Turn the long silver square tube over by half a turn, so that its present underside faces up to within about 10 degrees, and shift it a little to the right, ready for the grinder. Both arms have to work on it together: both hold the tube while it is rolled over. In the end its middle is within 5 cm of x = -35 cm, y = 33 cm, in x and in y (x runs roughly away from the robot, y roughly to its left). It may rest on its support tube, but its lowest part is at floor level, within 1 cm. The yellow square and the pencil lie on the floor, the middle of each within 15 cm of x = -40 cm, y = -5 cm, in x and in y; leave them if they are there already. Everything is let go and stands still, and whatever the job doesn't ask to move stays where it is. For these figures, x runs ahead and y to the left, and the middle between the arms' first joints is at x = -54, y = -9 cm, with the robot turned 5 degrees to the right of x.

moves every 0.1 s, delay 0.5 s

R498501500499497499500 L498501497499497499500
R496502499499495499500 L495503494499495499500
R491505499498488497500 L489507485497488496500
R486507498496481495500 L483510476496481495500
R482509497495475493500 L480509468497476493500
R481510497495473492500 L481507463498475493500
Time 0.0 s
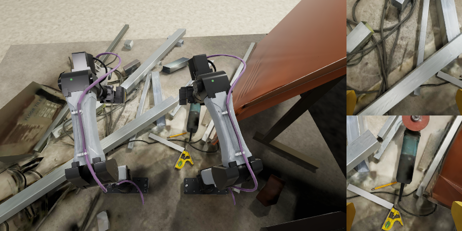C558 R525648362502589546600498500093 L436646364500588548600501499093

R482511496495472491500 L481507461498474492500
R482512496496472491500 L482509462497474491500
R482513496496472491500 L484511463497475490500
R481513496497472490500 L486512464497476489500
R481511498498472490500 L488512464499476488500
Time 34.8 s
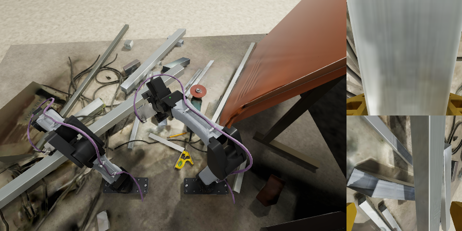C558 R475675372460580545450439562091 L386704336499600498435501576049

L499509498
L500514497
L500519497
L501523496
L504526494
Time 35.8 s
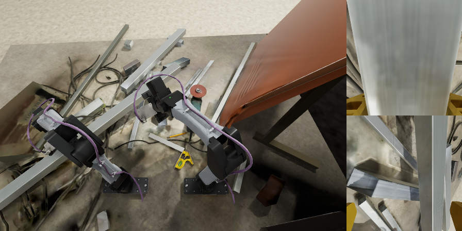C558 R475675372460580545450439562091 L384705337496600499432498573049

L511515494499502496531
L511515495499503495531
L512515494499502495526
L518524489496503492500
L523529486494502489500
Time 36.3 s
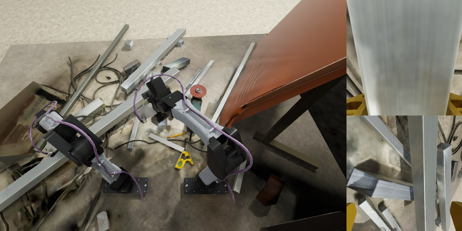C558 R475675372460580545450439562091 L383709337495600498432498573049

L522528486494502489500
L519523489495502491500
L515510493496502492500
L510496495498501494500
L510472494499500496500
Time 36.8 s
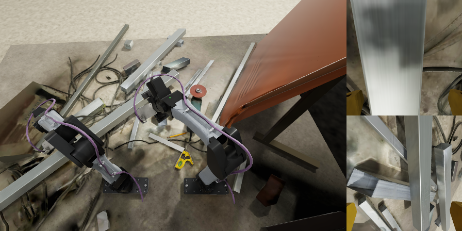C558 R475675372460580545450439562091 L380706339489599502432491573079

L513452492500500497500
L517437489
L523429483
L525440481
L525456481499499496500
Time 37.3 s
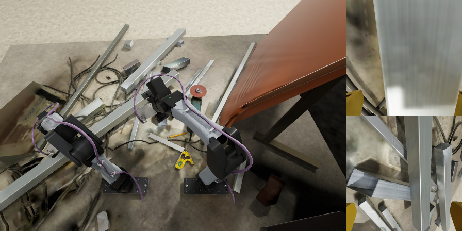C558 R475675372460580545450439562091 L384711336495600497434499575079

L520475485498499495500
L515485489499499495500
L509488493
L506488496
L505488497
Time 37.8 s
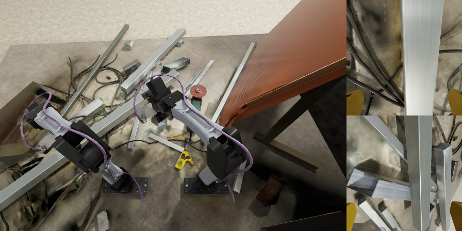C558 R475675372460580545450439562091 L388691333493600499434496575079

L504488498
L503489498
L503492499
L502496499
hold
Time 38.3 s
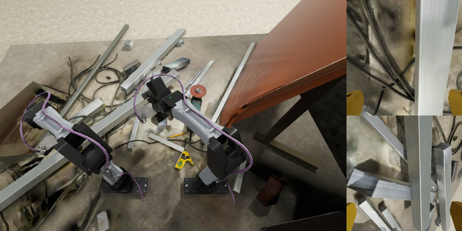C558 R475675372460580545450439562091 L391689331497600496434502575079

hold
hold
hold
hold
hold
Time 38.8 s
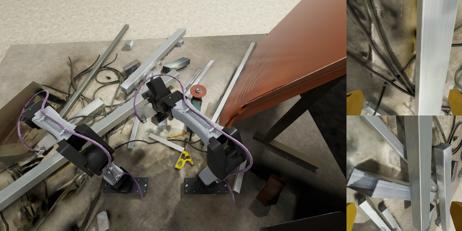C558 R475675372460580545450439562091 L392686330497600497434500575079

hold
hold
hold
hold
hold
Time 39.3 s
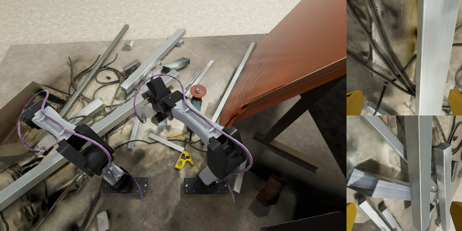C558 R475675372460580545450439562091 L392686330498600497434501575079

hold
hold
hold
hold
hold
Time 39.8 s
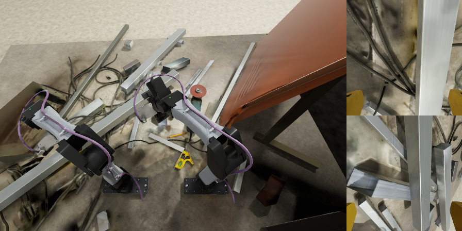C558 R475675372460580545450439562091 L392686330498600497434501575079

hold
